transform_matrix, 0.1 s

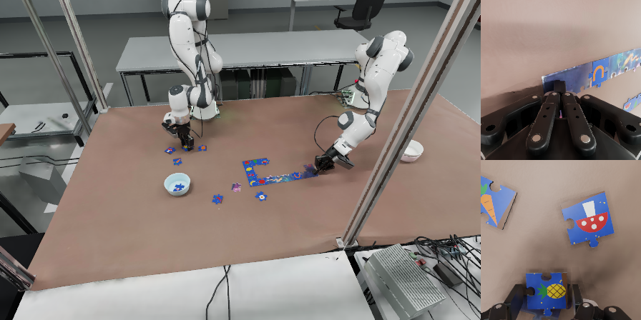R 303 -640 12, 0 -1 -100, -81 -59 0, 56. L 587 7 16, 1 -57 -82, 1 -82 57, 0. Camera 1492 -486 987, -73 9 -68, 12 99 0
right matrix: 0.591 -0.806 0.002 0.303 -0.806 -0.591 -0.005 -0.640 0.005 0.002 -1.000 0.012; gripper: 0.056
left matrix: 1.000 0.012 0.011 0.587 0.016 -0.822 -0.569 0.007 0.002 0.569 -0.823 0.016; gripper: 0.000

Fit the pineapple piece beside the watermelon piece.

right matrix: 0.590 -0.807 0.003 0.306 -0.807 -0.590 -0.004 -0.641 0.005 0.000 -1.000 0.014
left matrix: 1.000 0.014 0.009 0.587 0.016 -0.823 -0.567 0.006 -0.001 0.567 -0.823 0.011
